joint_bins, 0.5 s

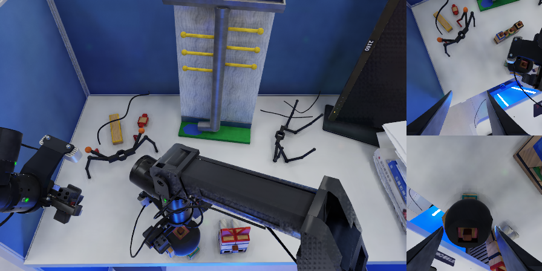R joints 53 124 107 -71 2 10, 252 39 70, 0 0 -100, 70 -72 0, 87. L joints -10 65 69 -63 6 16, 269 253 219, 47 -21 -86, -43 -90 -2, 55. Camera -2 2 703, 65 -3 -76, -3 -100 1

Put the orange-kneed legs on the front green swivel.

114 106 124 119 126 124 255 137 181 163 130 147 173 158
